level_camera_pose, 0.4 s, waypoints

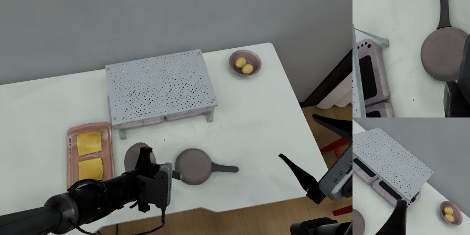R 220 442 162, -57 38 73, 62 -38 68, 83. L -28 659 157, 58 71 40, -5 51 -86, 20. Camera 859, 0 91 42, 100 0 0
R555610291443538573562462568083 L493665289558571540495551414020

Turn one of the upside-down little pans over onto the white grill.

R538610295428526564537436567065 L491645292581535547519560422000
